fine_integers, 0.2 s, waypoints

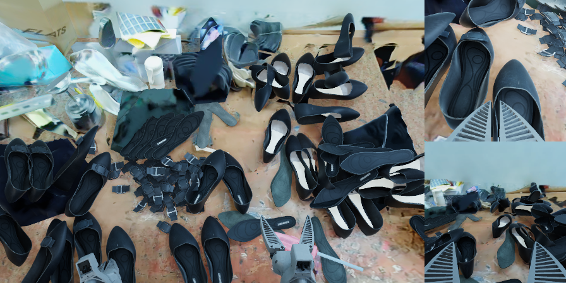R 352 -260 227, 93 -1 -37, -2 -100 -2, 119. L 274 267 52, 54 10 -84, 37 -92 13, 9. Camera 24 -43 1277, 49 -1 -87, -2 -100 1
35249,-25994,22745,-25990,378,-17584,11900,27440,26694,5223,29302,6218,8918,928

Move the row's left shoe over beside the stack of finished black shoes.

35249,-25994,22745,-25990,378,-17584,11900,27496,27096,3703,29293,5976,8934,0
